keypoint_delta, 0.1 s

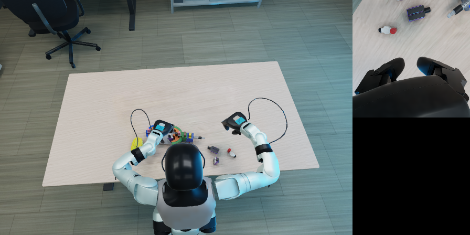R 254 931 424, -1 100 -1, -75 0 66, 20, tips -11 68 125, -10 95 123, -47 42 56. L -69 982 416, 13 99 -6, 58 -3 81, 53, tips 14 48 128, 15 110 132, 46 40 54. Camera 1105, -2 88 47, 100 2 0

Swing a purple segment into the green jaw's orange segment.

R500500500504500496496500503t500500500i500499500m500500500 L487501509511500494524491468t500500500i500500500
